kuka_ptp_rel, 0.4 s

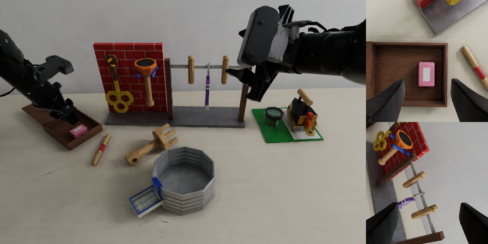R joints 10 99 -58 -62 -27 -1, 460 -127 256, 78 54 -31, 55 -36 75, 70. L joints 3 128 -99 -20 51 54, 511 279 82, 31 -23 -92, -63 -78 -1, 54. Camera 5 -20 452, 78 1 -62, 0 -100 -2

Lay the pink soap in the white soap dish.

R: GRIP(70.4)
L: PTP_REL {A1 -1.06, A2 7.36, A3 -6.25, A4 1.04, A5 1.07, A6 -2.02}
L: GRIP(33.6)
